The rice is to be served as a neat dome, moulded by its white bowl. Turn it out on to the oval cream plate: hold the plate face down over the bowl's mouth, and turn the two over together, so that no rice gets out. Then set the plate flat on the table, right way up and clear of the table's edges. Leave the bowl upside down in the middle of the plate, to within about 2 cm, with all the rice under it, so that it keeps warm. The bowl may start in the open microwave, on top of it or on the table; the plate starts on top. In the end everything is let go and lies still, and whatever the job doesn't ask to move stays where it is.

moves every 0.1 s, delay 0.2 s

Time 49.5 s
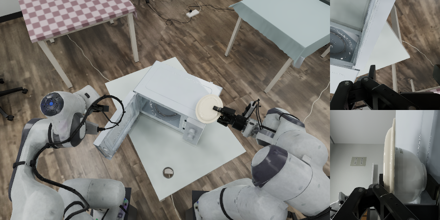C560 R564722378413504548505600501065e585633269 L424700366504587548400500508088e427657216

R501424493528499492490
R501440492535499489490
R500458492540498486490
R499475492549498480490
R497485493554498476490
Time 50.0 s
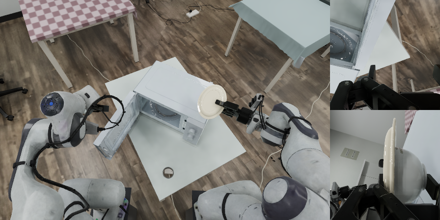C560 R564704378413503549522592533065e588635253 L424700366504587548400500508088e427657216

R496489493560498473490
R496487493564497472490
R496484493566497472490
R496482494567496472490
R495481494568496471490
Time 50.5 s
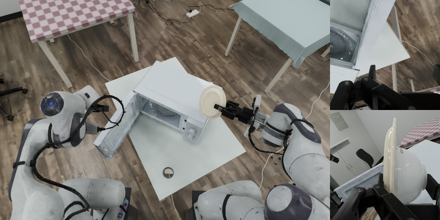C560 R565705378413505549547541578065e589636250 L424700366504587548400500508088e427657216

R495481494568496471490e531520473
R495480494565497473490e532522473
R495479494561497476490
R495479493553497480490
R495480493547496483490
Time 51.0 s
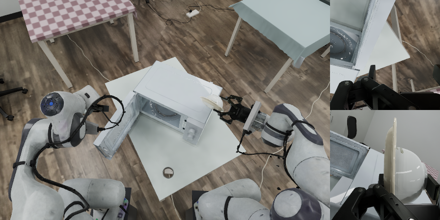C560 R565705378413506549541451577065e593638248 L424700366504587548400500508088e427657216

R495487493539497487490
R494493494534497490490
R494505495530497491490
R494513495529497492490
R494517496528497492490
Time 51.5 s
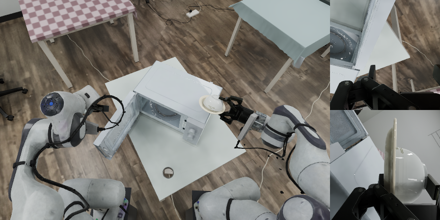C560 R565707378413505550518410540065e599641246 L424700366504587548400500508088e427657216

R494519497527497491490
R494511498520497494490
R495510499517497495490
R495510499515497496490
R496508500512497497490
